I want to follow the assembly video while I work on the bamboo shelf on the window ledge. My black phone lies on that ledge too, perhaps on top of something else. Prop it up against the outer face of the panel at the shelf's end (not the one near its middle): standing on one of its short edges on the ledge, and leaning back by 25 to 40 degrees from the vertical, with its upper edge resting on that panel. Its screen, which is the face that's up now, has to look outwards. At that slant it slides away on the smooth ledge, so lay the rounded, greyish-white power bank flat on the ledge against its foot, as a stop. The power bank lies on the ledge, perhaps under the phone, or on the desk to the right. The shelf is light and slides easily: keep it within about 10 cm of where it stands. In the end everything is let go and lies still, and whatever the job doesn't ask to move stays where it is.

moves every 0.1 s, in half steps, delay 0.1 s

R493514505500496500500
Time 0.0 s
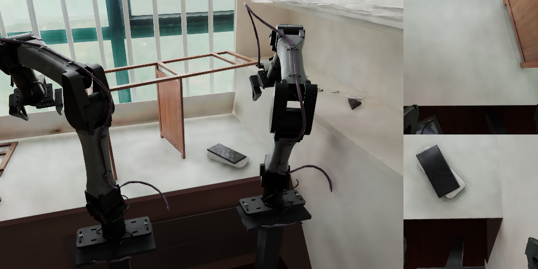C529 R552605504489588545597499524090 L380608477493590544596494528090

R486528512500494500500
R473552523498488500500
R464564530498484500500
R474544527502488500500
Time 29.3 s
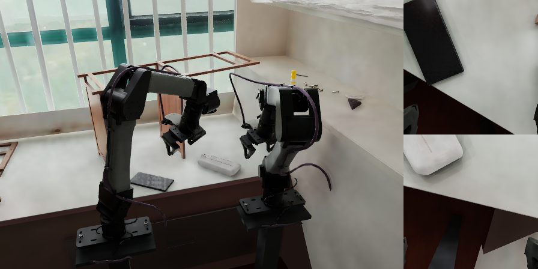C529 R547655497487597521588501547089 L480649495473593525568500574090

R507506493497502496500 L563532538492488491500
R507506493497502496500 L542528523493490495500
R507506493497502496500 L540528522491492495500
R509506492497504496500 L547528527488492492500
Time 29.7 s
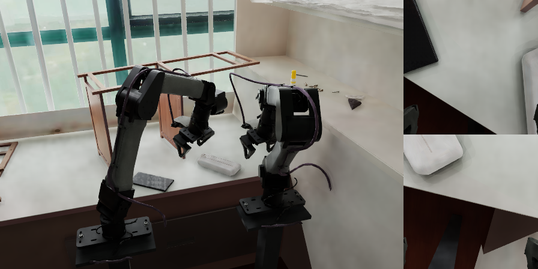C529 R547655497487597521588501547089 L489654501477595521564499576090

R509506492497504496500 L561534538488490490500
R507506493 L536530522489492496500
R507504493 L531532517485492496500
R507504493 L536530522485492494500
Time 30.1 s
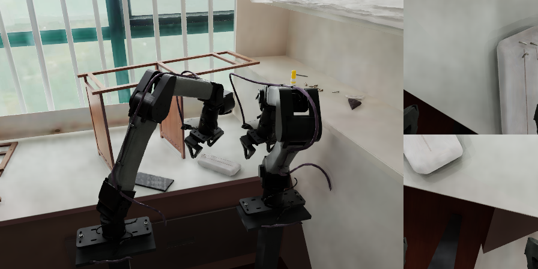C529 R547655497488597521588501547089 L498659507484597517562497578090

R507504493 L548534533485492492500
R507504495 L530532521485492494500
R507504495 L516530512484492499500
R505504495 L509522507486492498500
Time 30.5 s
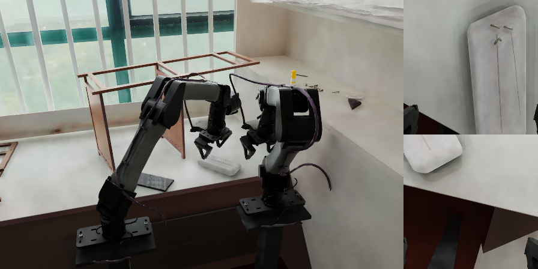C529 R547656497488597521588501547089 L508663513490599512561496579090

R503502495 L512520512488492498500
R503502495 L507522507488494500500
R504502497 L503522504486494502500
R504502497 L496518499488494504500
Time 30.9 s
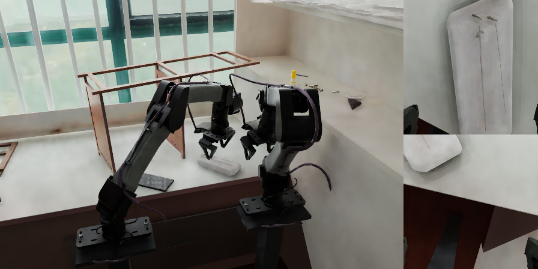C529 R547656496488597520588501547089 L512666516495599509559496580090

R504502497 L493516497489494506500
R504502497 L491514495491494506500
R504502497 L494516499491494506500
R504502497 L494518499491494506500
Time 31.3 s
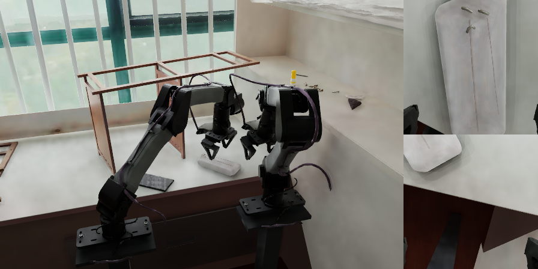C529 R547656496488597521588501547089 L514667518496600507558496581090

R504502497 L492516499491494506500
R504502497 L487514496491496506500
R504502497 L483512493491496508500
R502502498 L483510493493496507500
